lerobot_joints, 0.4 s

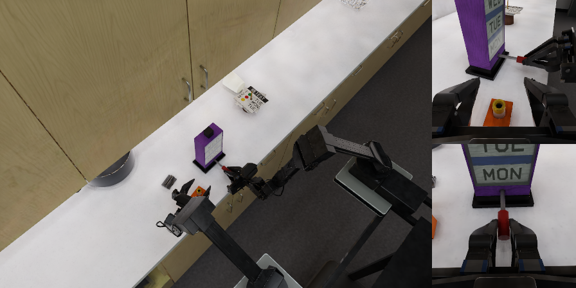R joints 55 56 16 62 -59 -18, 409 12 42, 92 -1 -39, -1 -100 1, 14. L joints 7 52 20 81 -76 -16, 425 148 87, 34 -92 -20, -94 -35 0, 65. Camera 29 487 1264, 35 -37 -86, -71 -70 1
{"right_j1.pos": 55.2, "right_j2.pos": 55.5, "right_j3.pos": 16.4, "right_j4.pos": 62.3, "right_j5.pos": -59.0, "right_j6.pos": -17.5, "right_grip.pos": 22, "left_j1.pos": 7.2, "left_j2.pos": 52.2, "left_j3.pos": 20.2, "left_j4.pos": 80.6, "left_j5.pos": -76.1, "left_j6.pos": -15.6, "left_grip.pos": 99}

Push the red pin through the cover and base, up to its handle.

{"right_j1.pos": 51.9, "right_j2.pos": 56.8, "right_j3.pos": 11.7, "right_j4.pos": 60.9, "right_j5.pos": -57.0, "right_j6.pos": -20.3, "right_grip.pos": 0, "left_j1.pos": 7.2, "left_j2.pos": 52.2, "left_j3.pos": 20.2, "left_j4.pos": 80.6, "left_j5.pos": -76.1, "left_j6.pos": -15.6, "left_grip.pos": 100}
